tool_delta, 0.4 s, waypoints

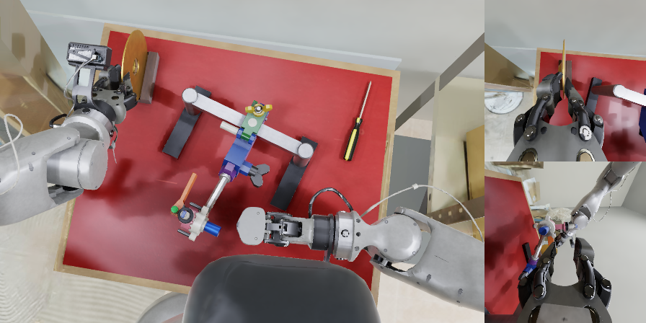R 1 1042 68, -100 1 8, -1 -100 0, 35. L -218 1131 345, 19 64 74, 98 -13 -15, 4. Camera 1255, 0 99 17, 100 0 0

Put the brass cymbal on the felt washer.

R500500500500500500501 L526500478500501500496
